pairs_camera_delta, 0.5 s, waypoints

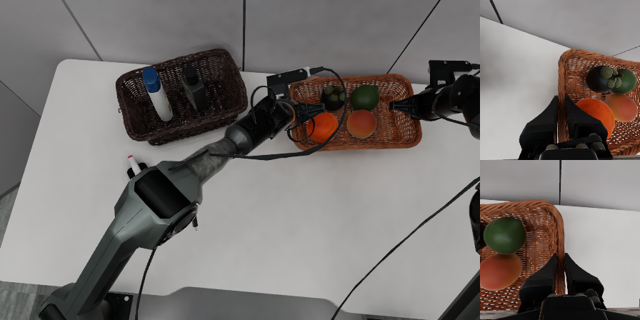R 410 -118 852, -1 0 100, 100 0 1, 13. L 130 -110 868, 33 -14 93, 92 -16 -35, 12. Camera 855, 0 -35 -94

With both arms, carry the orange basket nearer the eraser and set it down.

R: position x=+0 y=+4 z=-2 rotation rx=-0.4 ry=+0.4 rz=+0.0 grip=-13 | L: position x=+1 y=-2 z=-8 rotation rx=+0.9 ry=+1.1 rz=+0.1 grip=-12
